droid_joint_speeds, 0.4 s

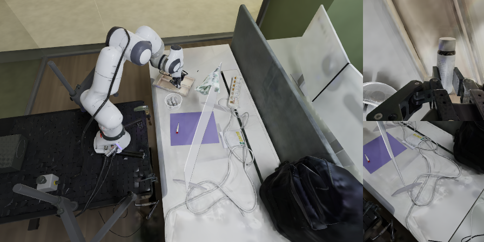R joints 37 33 5 -118 -7 152 105, 438 395 63, 1 0 -100, 85 52 1, 22. Camera 290 -609 1185, 9 52 -85, 98 -17 0

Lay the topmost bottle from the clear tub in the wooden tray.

[0.01, 0.06, -0.01, 0.02, -0.02, 0.04, 0.02, 1.00]
